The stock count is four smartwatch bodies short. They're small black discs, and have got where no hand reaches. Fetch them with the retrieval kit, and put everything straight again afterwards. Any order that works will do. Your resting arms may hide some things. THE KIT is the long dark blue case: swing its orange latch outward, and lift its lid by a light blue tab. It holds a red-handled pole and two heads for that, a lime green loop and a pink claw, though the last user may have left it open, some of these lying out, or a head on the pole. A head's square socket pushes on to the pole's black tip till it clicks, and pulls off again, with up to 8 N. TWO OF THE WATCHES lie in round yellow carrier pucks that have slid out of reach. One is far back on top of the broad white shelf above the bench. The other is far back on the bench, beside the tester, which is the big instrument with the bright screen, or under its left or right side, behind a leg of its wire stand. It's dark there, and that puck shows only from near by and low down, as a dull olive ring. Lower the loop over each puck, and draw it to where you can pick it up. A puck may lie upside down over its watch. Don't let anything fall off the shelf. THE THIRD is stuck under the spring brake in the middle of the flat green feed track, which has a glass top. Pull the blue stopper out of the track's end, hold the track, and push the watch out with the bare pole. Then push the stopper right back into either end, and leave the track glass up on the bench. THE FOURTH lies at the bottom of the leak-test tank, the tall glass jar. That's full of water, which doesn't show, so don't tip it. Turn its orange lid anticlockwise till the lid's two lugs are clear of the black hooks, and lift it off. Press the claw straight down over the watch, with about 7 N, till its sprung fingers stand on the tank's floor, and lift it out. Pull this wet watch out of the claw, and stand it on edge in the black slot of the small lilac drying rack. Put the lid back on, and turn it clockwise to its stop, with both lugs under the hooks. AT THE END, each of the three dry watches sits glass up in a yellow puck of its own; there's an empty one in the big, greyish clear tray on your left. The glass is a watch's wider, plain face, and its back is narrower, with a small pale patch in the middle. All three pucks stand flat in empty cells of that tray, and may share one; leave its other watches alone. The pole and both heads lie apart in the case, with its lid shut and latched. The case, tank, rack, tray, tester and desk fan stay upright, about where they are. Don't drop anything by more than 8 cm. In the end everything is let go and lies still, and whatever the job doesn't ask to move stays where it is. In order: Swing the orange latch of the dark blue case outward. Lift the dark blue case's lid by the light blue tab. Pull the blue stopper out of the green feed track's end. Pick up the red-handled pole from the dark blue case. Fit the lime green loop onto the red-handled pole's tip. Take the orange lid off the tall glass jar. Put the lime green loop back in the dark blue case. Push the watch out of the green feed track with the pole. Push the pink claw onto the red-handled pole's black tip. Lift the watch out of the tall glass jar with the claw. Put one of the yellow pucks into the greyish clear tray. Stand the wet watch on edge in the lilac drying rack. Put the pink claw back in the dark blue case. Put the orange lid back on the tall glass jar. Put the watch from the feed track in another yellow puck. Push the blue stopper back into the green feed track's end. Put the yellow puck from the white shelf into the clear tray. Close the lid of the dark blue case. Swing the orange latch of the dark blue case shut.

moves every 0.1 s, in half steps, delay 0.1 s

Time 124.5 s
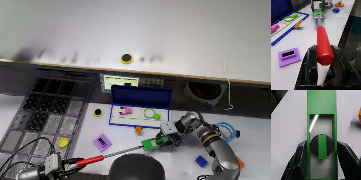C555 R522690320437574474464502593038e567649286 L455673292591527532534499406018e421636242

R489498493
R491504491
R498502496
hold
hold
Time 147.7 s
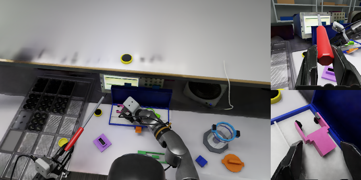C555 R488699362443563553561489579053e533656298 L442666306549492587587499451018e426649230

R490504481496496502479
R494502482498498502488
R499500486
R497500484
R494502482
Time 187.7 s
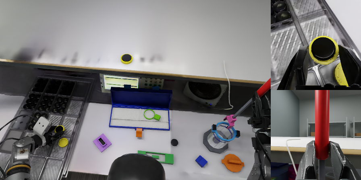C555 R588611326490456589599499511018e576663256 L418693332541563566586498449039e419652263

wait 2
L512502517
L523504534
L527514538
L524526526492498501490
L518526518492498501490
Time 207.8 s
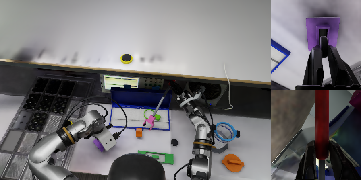C555 R537654369447481583541579545018e554668286 L462692321498600500425499433009e429644290

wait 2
L498504500500498500492
L498508500
L498510500500496500492
L498510502
L500512502e502486504
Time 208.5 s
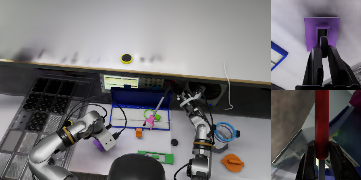C555 R537654369447481583541579545018e554668286 L461694321498600500427498432009e429644290

L502516502e502484504
L500512498
L499516494
L502512498
L502512500
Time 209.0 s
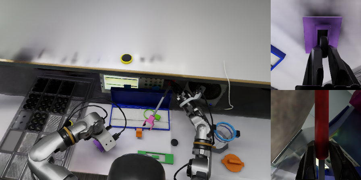C555 R537654369447481583541579545018e554668286 L461697322497600500427498432009e430643291

L502508500
L502504500
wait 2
L502502500500500500514
L502502500500500500514
L502500500500502500511
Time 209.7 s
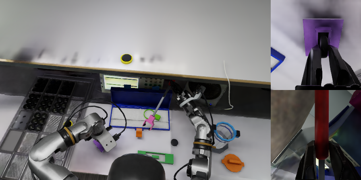C555 R537654369447481583541579545018e554668286 L461698321498600500427498431020e430643291

hold
hold
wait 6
R491506487486482495490 L500478500
R484512473471466489490 L500458500
R469520467462450479490 L502444498
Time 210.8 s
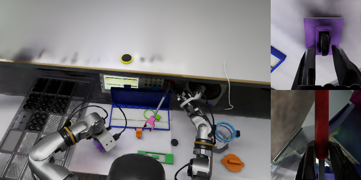C555 R536654368440488579541581543018e555664288 L461695322497600502427499432022e430642291

R463524467462448475490 L503442494
R451538472465448469490 L533440487502516482533
R446546477471450464490 L563436482507532467533e495470488
R428562476476456458490 L588442476510544457519e497474492
R415568473482464455490 L596452473510548455500
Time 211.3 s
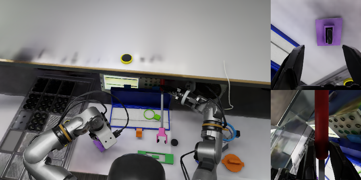C555 R523656363415517549542579545018e555648295 L469680322512599507418514444054e429637290

R392564465490470459490 L593472468506548453500
R387548466499476462490 L596472473510548451500
R374534463503478470490 L598484473512550451500
R377528467506484473490 L598490473512548453500
R422514479505490486490 L594504478514548453500
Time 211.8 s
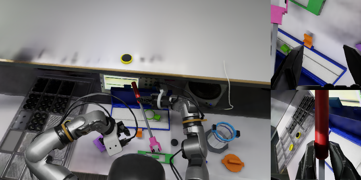C555 R497668355415542531552568552018e546649299 L490677316547588503414547479054e431638291

R473502494503498494490 L591512480514546453500
R502498504 L557510487509530469500
R502498504 L524502496505514486500
R502498502
R502498504
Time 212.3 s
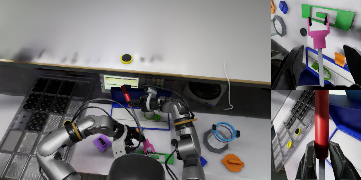C555 R493669354415544530553566554018e543651299 L502679314563577497423564500054e434644295

R502498504
hold
hold
hold
hold
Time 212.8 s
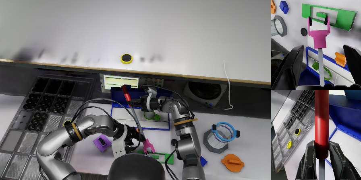C555 R493669354415544530553566553018e543651299 L502679314564577497423564499054e434644295

hold
hold
hold
L513510509498496498500
L522518516
L520520518
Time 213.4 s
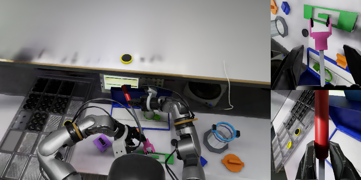C555 R493669354416544530553566553018e543651299 L504679314566575495425566498054e435645296

L512524519500494502500
L509522515
L511522511
L507516509
L507516505
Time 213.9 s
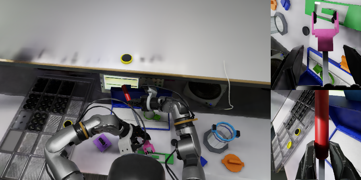C555 R493669354416544530553566553018e543651299 L507683317566575497425566495054e438647299

L506516503
L508518501
L508516501
L504512504
L500508504
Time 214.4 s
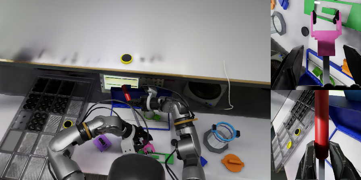C555 R493669354416544530553566553018e543651299 L510685317566575497425566495054e440649299

L496506502502498502460
L498504500502498502460
L498504500502500502460
L498502500502500500479
L498502500502500500479
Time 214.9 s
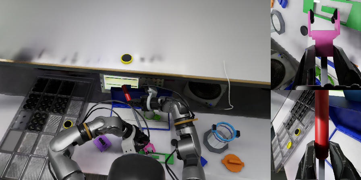C555 R493669355416544530554565553018e543651299 L510686317566575498425566495021e440649299

L498502500500500502479
hold
hold
hold
hold
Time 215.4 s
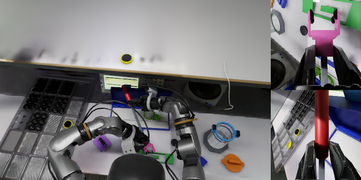C555 R493669355416544530553565553018e543651299 L509686317565576498424565495021e440649299

R498494502502502502490 L503502492496502498490
R496488504 L505504484494504497490
R497484506504500504490 L508504479492506497490
R497484506504500504490 L506504479492506497490
R495480507507500505490 L506506477492508497490
R495478509509502505490 L508506475492508497490
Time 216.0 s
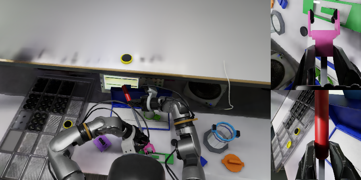C555 R493669354416545530554566552018e542651299 L509686317566575497425566493021e440649299

R495474510510502505490 L509506471492510497490
R493472511511502507490 L509508467490510497490
R493470513511500507490 L509508463490512497490
R493470513511500507490 L509508465490512497490
R493470513511502507490 L509508467498506498490
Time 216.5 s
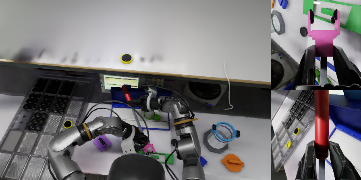C555 R493667355415543531553565554018e542650299 L510687314566575493425566493021e439650299

R497480506506502503490 L506502481508496497490
L502498502516496503490
L502496502516506505490
L504494502504514504490
L502496500494516503490
